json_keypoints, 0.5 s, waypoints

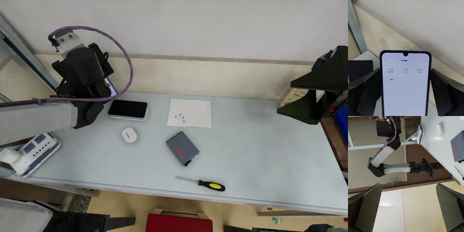R 291 -227 275, 29 94 -19, -3 -19 -98, 87. L 448 327 198, 78 61 -8, 62 -78 10, 75. Camera 54 2 560, 52 6 -85, 7 -100 -3
{"right": {"points": [256.3, -340.1, 298.2, 292.2, -217.2, 327.6, 289.1, -237.7, 222.7]}, "left": {"points": [354.0, 253.5, 207.2, 477.7, 290.2, 202.4, 418.6, 364.3, 192.6]}}

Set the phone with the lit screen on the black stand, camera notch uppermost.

{"right": {"points": [257.5, -340.7, 296.8, 293.0, -217.5, 325.5, 290.4, -238.8, 220.7]}, "left": {"points": [361.0, 255.6, 208.9, 470.2, 312.1, 204.8, 435.1, 353.2, 198.5]}}
